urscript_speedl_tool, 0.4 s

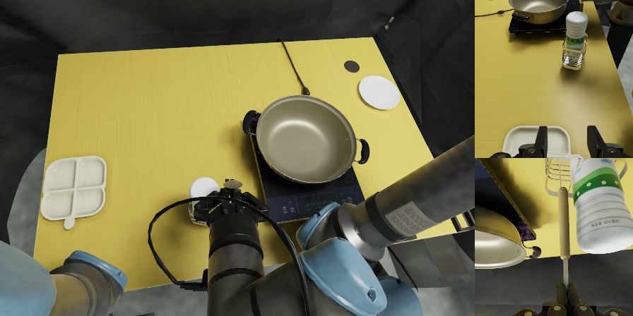R 30 515 184, -3 57 82, -100 -4 -1, 5. L -396 479 182, 72 68 12, 17 0 -99, 40. Camera 762, 8 90 43, 100 -9 0

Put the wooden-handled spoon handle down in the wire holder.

speedl(in_tool([0.032, -0.006, 0.027, 0.00, 0.06, 0.01]), a=5) # right
rq_move(255) # right
speedl(in_tool([0.000, 0.000, 0.000, 0.00, 0.00, 0.00]), a=5) # left
rq_move(139) # left
